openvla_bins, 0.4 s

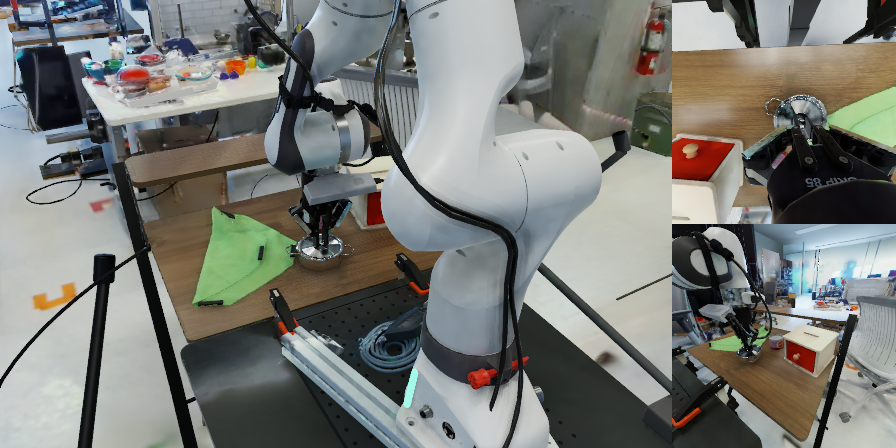R -32 32 1251, 0 85 53, -91 22 -35, 17. Camera 743, 0 -85 -53

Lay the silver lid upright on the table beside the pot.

119 118 93 128 128 128 0
